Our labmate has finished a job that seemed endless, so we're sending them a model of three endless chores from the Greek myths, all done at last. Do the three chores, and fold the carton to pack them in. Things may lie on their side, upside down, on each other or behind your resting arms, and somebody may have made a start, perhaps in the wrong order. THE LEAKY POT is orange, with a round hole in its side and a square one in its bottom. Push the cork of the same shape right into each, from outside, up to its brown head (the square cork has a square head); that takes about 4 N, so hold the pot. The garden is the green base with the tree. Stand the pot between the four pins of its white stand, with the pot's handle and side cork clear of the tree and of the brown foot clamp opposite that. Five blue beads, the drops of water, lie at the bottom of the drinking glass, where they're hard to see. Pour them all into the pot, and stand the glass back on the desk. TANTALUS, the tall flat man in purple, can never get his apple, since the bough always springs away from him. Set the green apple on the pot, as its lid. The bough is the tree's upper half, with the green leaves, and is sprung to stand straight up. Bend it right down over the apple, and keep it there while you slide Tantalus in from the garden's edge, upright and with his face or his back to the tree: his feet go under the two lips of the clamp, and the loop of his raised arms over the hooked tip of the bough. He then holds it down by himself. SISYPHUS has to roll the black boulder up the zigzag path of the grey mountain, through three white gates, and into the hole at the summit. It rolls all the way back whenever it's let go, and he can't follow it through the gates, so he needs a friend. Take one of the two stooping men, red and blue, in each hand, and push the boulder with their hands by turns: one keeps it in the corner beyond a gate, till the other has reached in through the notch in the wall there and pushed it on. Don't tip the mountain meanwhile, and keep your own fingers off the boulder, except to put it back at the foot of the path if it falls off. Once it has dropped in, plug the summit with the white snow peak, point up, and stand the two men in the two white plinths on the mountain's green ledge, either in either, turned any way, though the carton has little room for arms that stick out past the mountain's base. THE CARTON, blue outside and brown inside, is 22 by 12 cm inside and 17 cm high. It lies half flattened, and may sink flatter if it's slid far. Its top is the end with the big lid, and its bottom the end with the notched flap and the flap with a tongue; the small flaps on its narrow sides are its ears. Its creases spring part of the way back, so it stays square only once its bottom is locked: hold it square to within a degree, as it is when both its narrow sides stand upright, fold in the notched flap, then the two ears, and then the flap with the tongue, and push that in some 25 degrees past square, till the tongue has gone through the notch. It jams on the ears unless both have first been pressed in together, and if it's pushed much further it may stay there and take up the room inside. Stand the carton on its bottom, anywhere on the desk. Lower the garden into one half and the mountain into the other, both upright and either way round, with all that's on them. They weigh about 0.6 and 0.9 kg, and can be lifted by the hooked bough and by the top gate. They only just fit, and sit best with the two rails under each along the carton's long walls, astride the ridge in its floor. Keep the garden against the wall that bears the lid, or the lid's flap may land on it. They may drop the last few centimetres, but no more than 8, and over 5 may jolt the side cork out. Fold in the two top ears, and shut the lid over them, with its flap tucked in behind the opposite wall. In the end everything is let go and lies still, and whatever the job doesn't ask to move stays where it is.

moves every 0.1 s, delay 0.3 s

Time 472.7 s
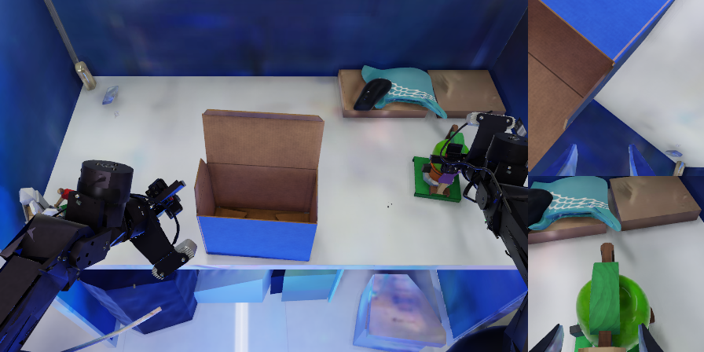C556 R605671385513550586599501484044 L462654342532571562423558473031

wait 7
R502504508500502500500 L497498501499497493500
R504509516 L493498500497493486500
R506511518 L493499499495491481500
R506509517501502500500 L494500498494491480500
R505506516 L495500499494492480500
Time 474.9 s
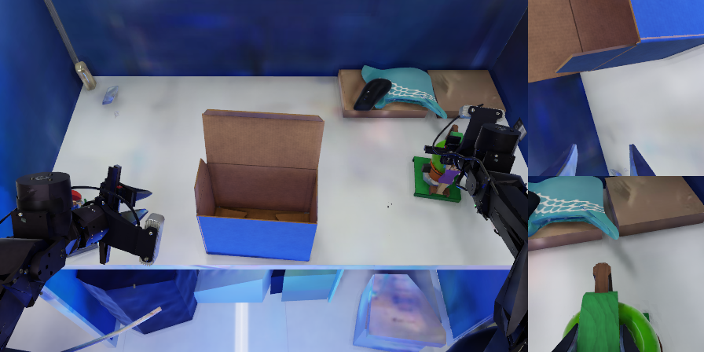C556 R607677395515550585598500482022 L452653342549557566477582447031

L500500499497499490500
L502499499499501495500
L503500498
L503501498
L503501499
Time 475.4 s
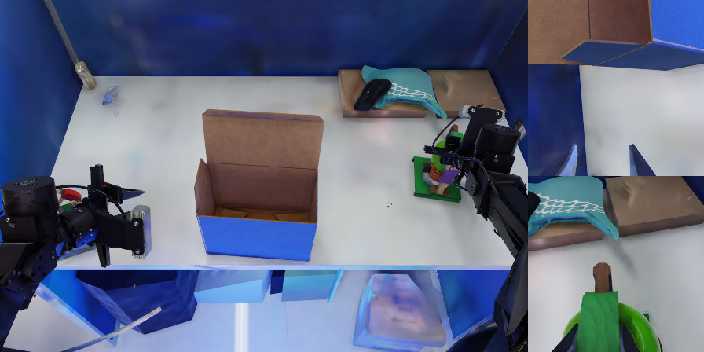C556 R607677395515550585598500482022 L449653343554552566494581442031

L503501499
L503501499
L503501498
L503501498
L502501499
L502501499
L502501499
L502501499
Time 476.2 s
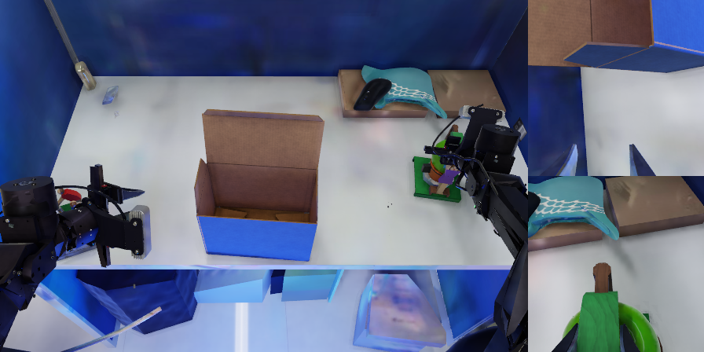C556 R607677395515549586598500482022 L450653343555551566494581442031

L502501499
hold
hold
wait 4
R501485505505500499490 L496501501497497493500
R503471510509500498490 L492502503494495486500
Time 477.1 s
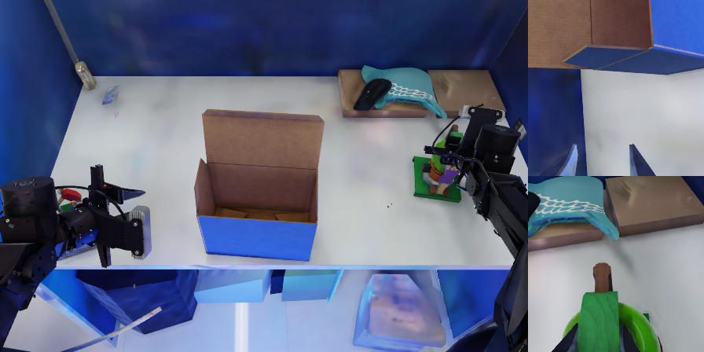C556 R607677395515549586598500482022 L450653343556551566494581442031

R502460510510499498490 L490502504492494481500
R502450510510499497490 L491501504492495480500
R496443502510500497490 L493501504492496481500
R491439494509501497490 L495501504493496482500
R491448495508501498490 L497500502495497487500
R488455492508501498490 L498499502495498489500
